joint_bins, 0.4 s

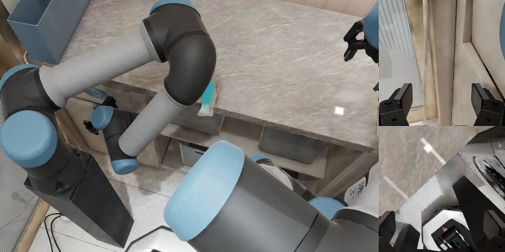R joints -204 -116 115 -89 -91 19, 329 -339 314, -2 -1 -100, -67 -74 2, 85. L joints -233 -13 141 -169 -51 -149, 291 432 -241, 15 84 -52, 98 -19 -2, 58. Camera -219 -115 947, 44 14 -89, 30 -95 0

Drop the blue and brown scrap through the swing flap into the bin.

128 128 128 128 128 128 255 122 126 128 131 123 130 174
